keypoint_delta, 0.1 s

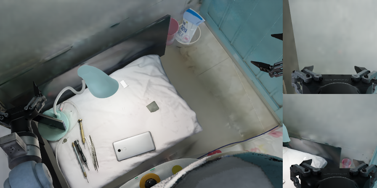R 334 825 393, -65 56 51, 62 1 78, 104. L -353 858 290, -33 31 89, 94 -1 34, 104. Camera 1305, 0 95 30, 100 0 0

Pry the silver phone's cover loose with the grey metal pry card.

R489507499528505532479504468
